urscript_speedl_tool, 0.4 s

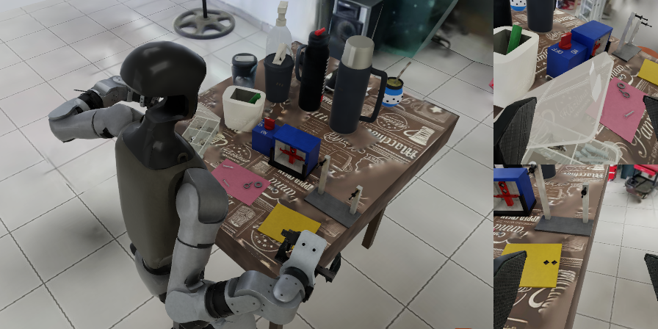R 139 708 477, 49 27 83, 85 6 -52, 82. L -174 693 919, 96 26 -8, -3 -18 -98, 79. Camera 864, 0 71 70, 100 0 0

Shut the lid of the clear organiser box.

speedl(in_tool([0.000, 0.000, 0.000, 0.00, 0.00, 0.00]), a=5) # right
rq_move(0) # right
speedl(in_tool([-0.044, 0.036, -0.002, -0.03, -0.10, 0.08]), a=5) # left
rq_move(6) # left
